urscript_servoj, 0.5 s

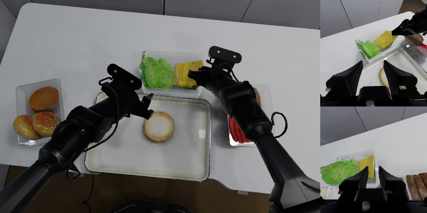R joints 24 115 -89 -3 28 32, 501 -95 103, 62 21 -75, -2 -96 -28, 28. L joints -26 92 -65 -9 21 7, 405 87 142, 64 -33 -69, -46 -89 0, 57. Camera 156 11 759, 33 3 -95, 11 -99 1
servoj([0.4242, 2.0028, -1.5514, -0.0450, 0.4811, 0.5540]) # right
rq_move(183) # right
servoj([-0.4502, 1.5978, -1.1330, -0.1526, 0.3609, 0.1308]) # left
rq_move(109) # left

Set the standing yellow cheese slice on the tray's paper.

servoj([0.4210, 2.0039, -1.5542, -0.0384, 0.4789, 0.5484]) # right
rq_move(195) # right
rq_move(108) # left
